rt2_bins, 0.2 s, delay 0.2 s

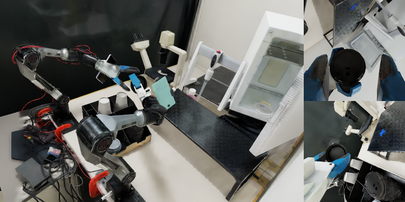R 272 -26 297, 52 84 -18, 31 -37 -88, 84. L 283 31 292, 50 -84 -21, 72 26 64, 96. Camera -299 -654 847, 59 54 -60, 74 -67 12

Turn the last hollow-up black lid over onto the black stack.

0 128 128 127 128 128 127 109 128 129 128 128 128 128 78
